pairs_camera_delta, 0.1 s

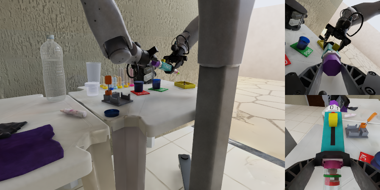R 146 -145 921, -48 73 -48, -79 -14 59, 56. L 61 -148 800, 59 7 81, 74 -46 -50, 30. Camera 254, -1 -96 -27

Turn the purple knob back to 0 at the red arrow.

R: position x=+0 y=+0 z=+0 rotation rx=+0.0 ry=+0.0 rz=-0.1 grip=-16 | L: position x=+2 y=-1 z=-1 rotation rx=-8.4 ry=-1.0 rz=-11.4 grip=-6
